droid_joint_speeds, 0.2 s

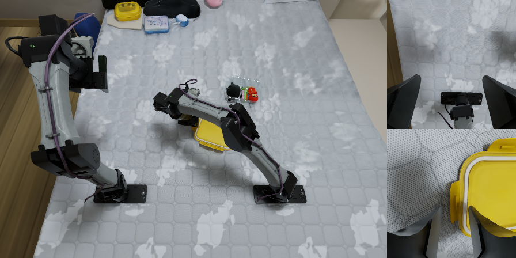R joints 56 144 127 -78 35 72, 310 27 34, 43 -38 -82, -31 -91 26, 38. L joints 12 88 112 -88 4 10, 279 363 313, 46 2 -89, 2 -100 -1, 87. Camera -169 36 889, 46 -1 -89, 0 -100 1

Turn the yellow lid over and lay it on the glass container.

[0.00, -0.01, -0.01, -0.02, 0.00, 0.00, 0.58, 0.00, 0.00, 0.00, 0.00, 0.00, 0.00, 0.00]
